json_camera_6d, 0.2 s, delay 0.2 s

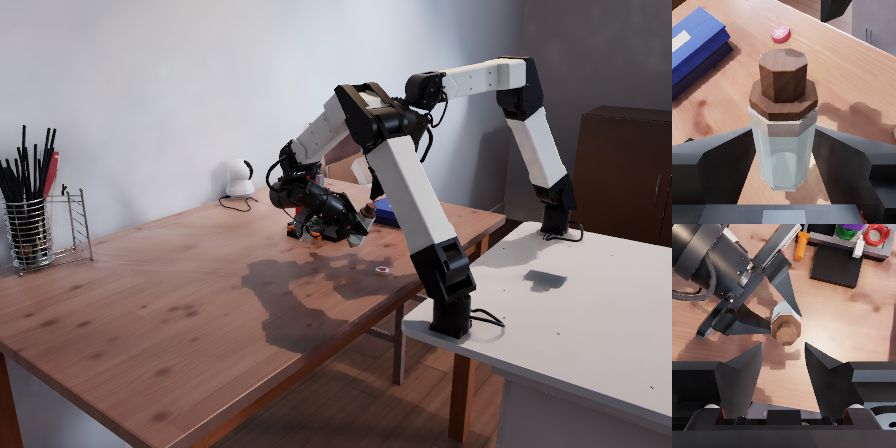R 91 -65 1244, -38 79 48, 46 -29 84, 39. L 58 6 1291, 71 43 56, 25 59 -77, 37. Camera 502, 1 -94 -33
{"right": {"position": [0.091, -0.065, 1.244], "rotation": [-0.804, -0.537, 0.254, 0.457, -0.285, 0.842], "gripper": 0.039}, "left": {"position": [0.058, 0.006, 1.291], "rotation": [0.656, -0.686, -0.315, 0.248, 0.590, -0.769], "gripper": 0.037}}

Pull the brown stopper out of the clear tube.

{"right": {"position": [0.089, -0.062, 1.247], "rotation": [-0.802, -0.541, 0.252, 0.459, -0.291, 0.839], "gripper": 0.039}, "left": {"position": [0.059, 0.005, 1.291], "rotation": [0.652, -0.690, -0.315, 0.249, 0.587, -0.771], "gripper": 0.000}}
